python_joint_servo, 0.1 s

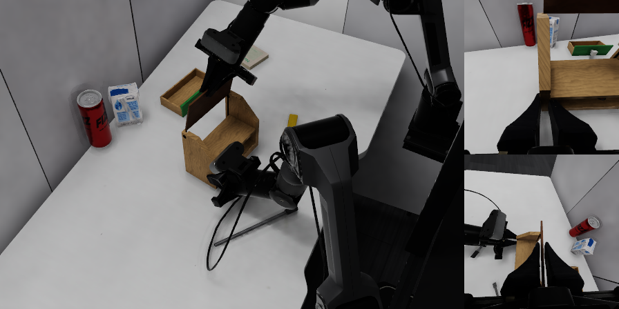R joints 26 113 -98 38 49 -76, 421 12 224, 26 67 -69, 97 -18 18, 4. L joints -45 120 -42 -43 -49 13, 372 81 43, 85 -14 -50, -16 -99 1, 12. Camera -14 731 1023, 30 -57 -77, -89 -46 0
right.servo_j([0.459, 1.980, -1.716, 0.661, 0.861, -1.329])
right.gripper.move(0.004)
left.servo_j([-0.784, 2.088, -0.727, -0.753, -0.856, 0.222])
left.gripper.move(0.012)

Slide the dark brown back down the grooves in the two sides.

right.servo_j([0.438, 2.068, -1.863, 0.655, 1.007, -1.279])
right.gripper.move(0.000)
left.servo_j([-0.779, 2.088, -0.728, -0.756, -0.856, 0.224])
left.gripper.move(0.006)
